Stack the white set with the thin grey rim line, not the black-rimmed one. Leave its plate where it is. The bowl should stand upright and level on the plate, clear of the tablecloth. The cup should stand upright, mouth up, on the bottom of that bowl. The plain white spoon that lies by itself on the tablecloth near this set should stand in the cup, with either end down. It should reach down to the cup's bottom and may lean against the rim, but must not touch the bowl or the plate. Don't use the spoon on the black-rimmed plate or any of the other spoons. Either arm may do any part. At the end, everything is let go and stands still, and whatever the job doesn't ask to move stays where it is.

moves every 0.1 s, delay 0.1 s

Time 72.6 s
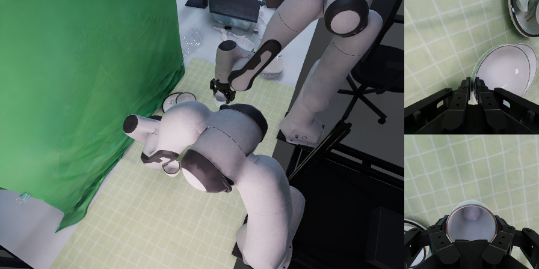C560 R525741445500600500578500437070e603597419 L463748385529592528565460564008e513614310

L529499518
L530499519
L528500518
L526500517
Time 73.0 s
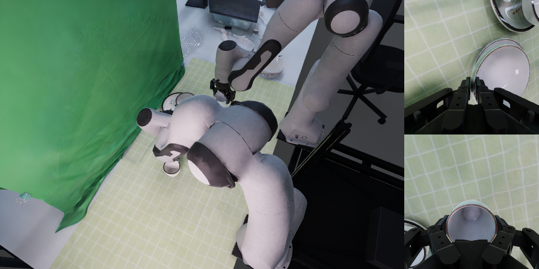C560 R525741445500600500578500437070e603597419 L475748392529592528565460564008e517612312

L524503516
L522506514
L512513509
L504520505
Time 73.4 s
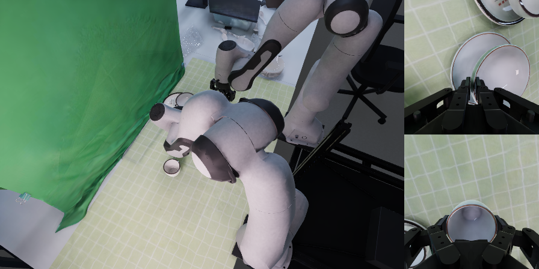C560 R525741445500600500578500437070e603597419 L484749398529592528565460564008e519613314

L497519501
L498513501
L499504503
L500502503
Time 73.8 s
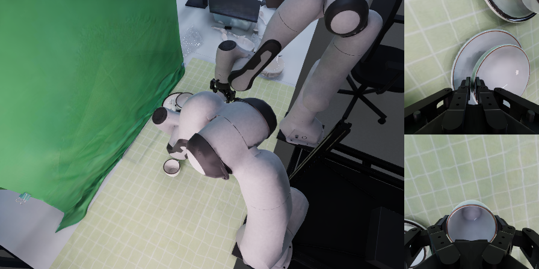C560 R525741445500600500578500437070e603597419 L485755398529592528565460565008e516615317

L499503502500500500517
L499503502500500500517
L499502502501500500517
L500502501500500500508
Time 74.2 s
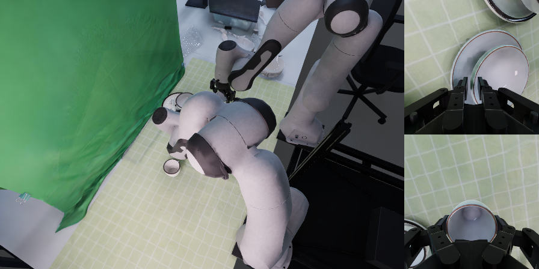C560 R525741445500600500578500437070e603597419 L485755399529592528565460565017e516616317

R492497491 L500502501
R484494482
R477493473 L497492499
R477494472 L495484495
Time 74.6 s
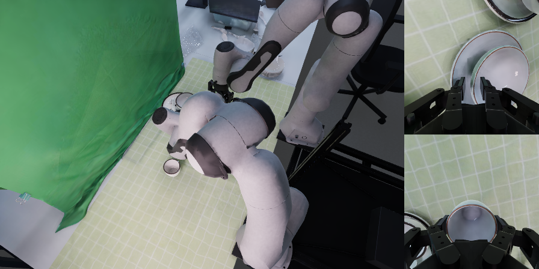C560 R521740440500600500578500438070e602597418 L484756399529592528565460565025e516615317

R478497476 L494478493
R477498476 L493475486499500500540
R476498474 L492474482499500501540
R476499473 L491471478499500501540
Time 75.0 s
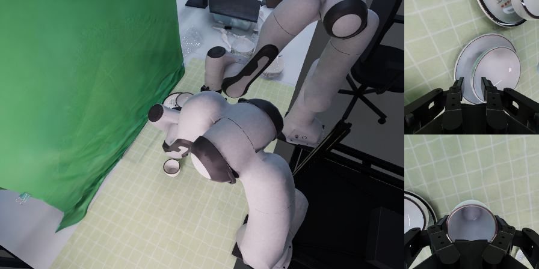C560 R512738429500600500578500437070e598598417 L481747396528592528565460565033e520611312

R477501474 L491473474498500502540
R477503475 L492478472497500502539
R478503477 L492482472497500502530
R485502484 L495487481498500501520
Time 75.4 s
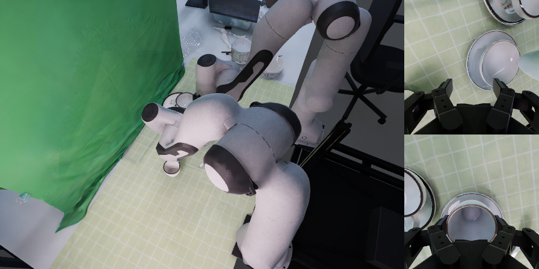C560 R503738418500600500578500437070e592600417 L477737386525593526566464566069e526606305

R490502490 L496489484498500501511
R492503493 L498491486
R491503491 L497489484498500501500
R492502492 L497490486
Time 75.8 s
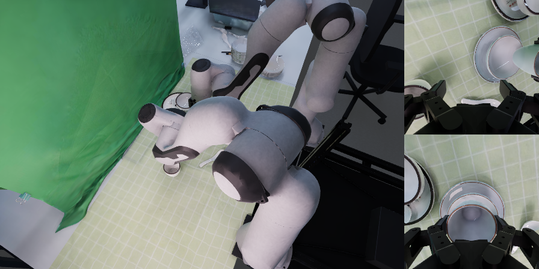C560 R499739413500600500578500437070e589601417 L475732380524594524567466566085e529603301

R495502495 L498493490
R495502496 L499495492499500501500
R495502496 L498495492
R495501496 L499495493
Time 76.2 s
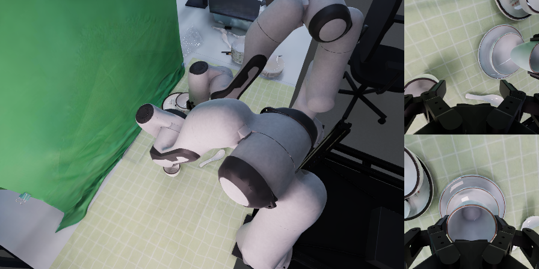C560 R496739411500600500578500437070e587602416 L474730376523595523567468567085e532602298

R496501496 L499495493
R496502496 L499495492
R497502498 L500496494
R498502500 L501499497
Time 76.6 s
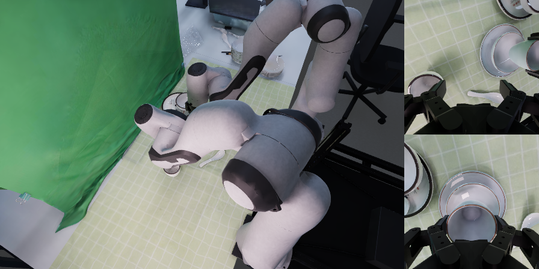C560 R495739409500600500578500437070e586602416 L473728374523595522567468567085e533601297

hold
hold
hold
hold
hold
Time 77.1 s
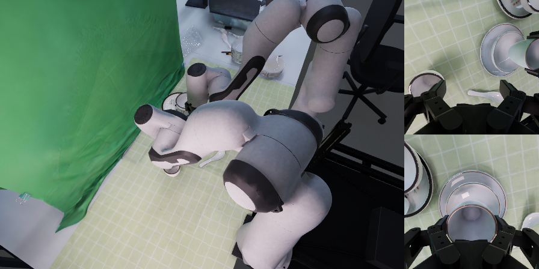C560 R495739409500600500578500437070e585603416 L473728374523595522567468567085e533601296

hold
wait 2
R501508498 L498496494499500501500
R502515497 L496492489
R502521497 L494486482498500502500
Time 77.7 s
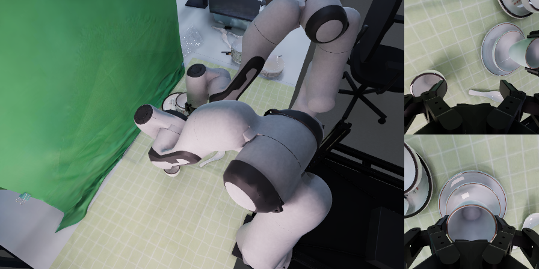C560 R495741409501600500578499437070e584603417 L473727373522595522568469567085e534601296

R501521499 L494482478498500502500
R500516500 L493480475497500502500
R499513500 L493479473497499502500
R499507500 L491479472497499502500
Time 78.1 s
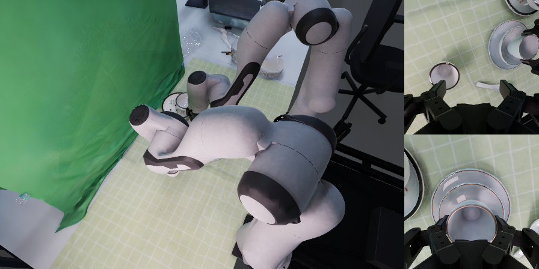C560 R496749408501600500578499437070e579606418 L470720364519596519569473568085e539599291

R499503500 L492479471498500503500
R499500500500500501515 L492480471497500502500
R500500499500500501515 L492479472497500502500
R500501500500500500515 L491479473497500502500
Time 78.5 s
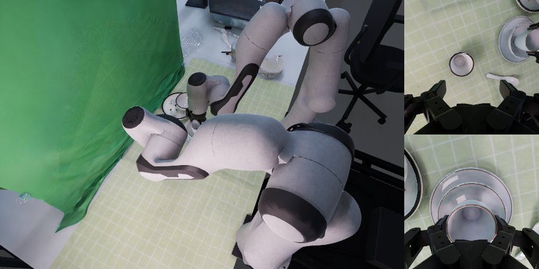C560 R495750408500600500578500437073e577607418 L466712352516598515569478569085e546598285

R501501500500500500509 L491478473498500503500
L492479472498500503500
L492479471497500502500
R500487500 L492480472497500502500
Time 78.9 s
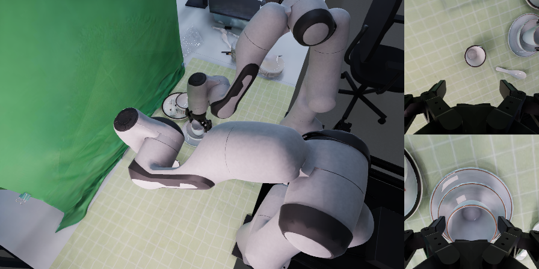C560 R495750408500600500578500437085e578606418 L462703341512599512570483570085e552597280

R500474500 L491479473497500502500
R502464493502501498460 L492480474498500502500
R504465486503503496460 L493481475498500502500
R502477486502503496460 L495486483
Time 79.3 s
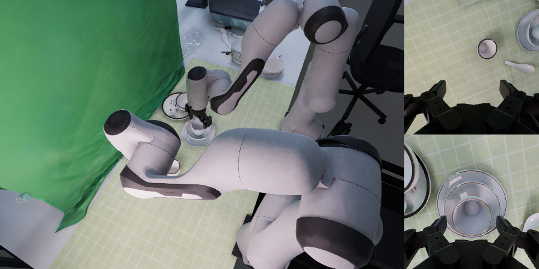C560 R496740407501600502577500436076e584603416 L458695330509599508570488570085e557597277

R501487481504504494462 L496487484498500501500
R503494474507507491471 L495485481498500502500
R501496469507506492481 L494485481
R499498469507507492491 L495484480499500502500
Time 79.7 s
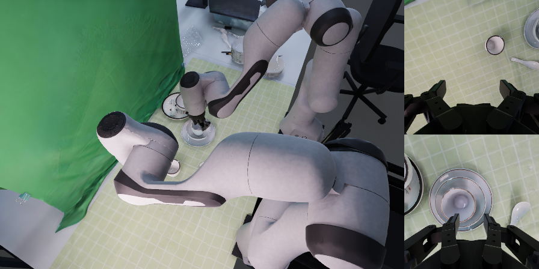C560 R497735398511599509572498431036e584603413 L455690323506600506570491571085e560598275

R501502474508509490500 L494485480497500501500
R501503476506506491500 L494487483
R499507472505505493500 L495486484499500501500
R502512478506506493500 L496488484499501502500
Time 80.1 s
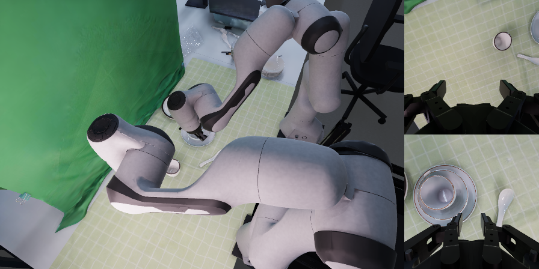C560 R497736386523596516565497424032e576608409 L453684316504600504570494571085e562598274

R501517470507506491500 L495486481498500502500
R500521467506506492500 L496486483
R500519475506506493500 L496489487499500501500
R500519482505506494500 L497491489
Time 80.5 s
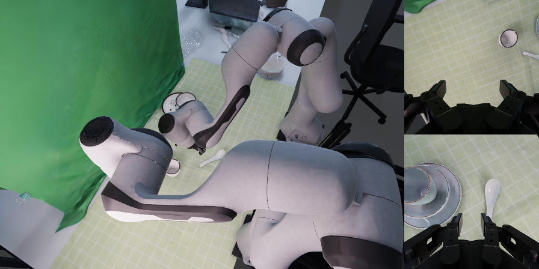C560 R499743375535591522557498418032e565616404 L451679309502600502571497571085e564598273

R499515483504504495500 L498493491499500501500
R499511486503503496500 L499494493
R500507489502503496500 L499496495
R500508490502502497500 L500497496
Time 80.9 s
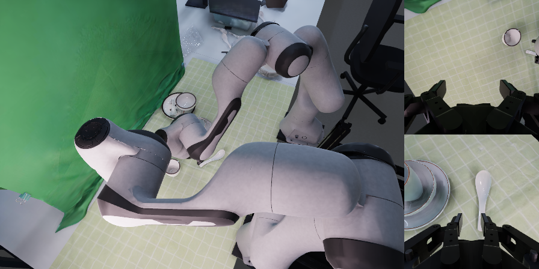C560 R499749369542587525552500415032e558624400 L450677306501600501571499571085e564598273

R500507491501502497500 L500497497
R500504493 L500497497
R500503494501502498500 L500497497499500501500
R500504494 L500497497
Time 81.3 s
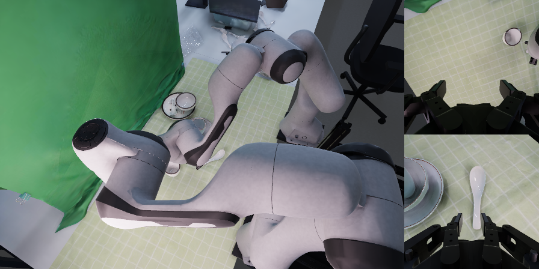C560 R499752366545585526550500413032e555628398 L449676305501600501571499571085e564598273

R501505493501501497500 L500497498
R501504494 L500498498
R500501497 L500498498
hold
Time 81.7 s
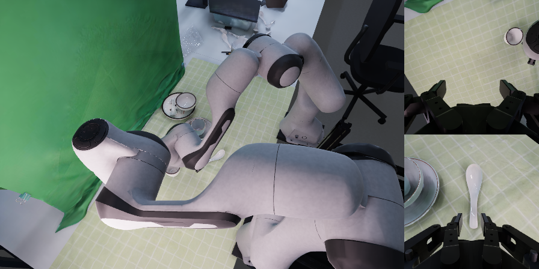C560 R499754364547584527549500413032e554631396 L449676304500600500571500571085e565598273

hold
hold
hold
hold
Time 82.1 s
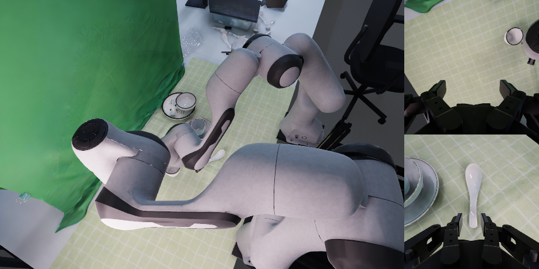C560 R499754364548584527549500413032e554631396 L449675304500600500571500571085e565598273

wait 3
R504506501500501500500
R507511501
R510518503
R510519504
R508515504
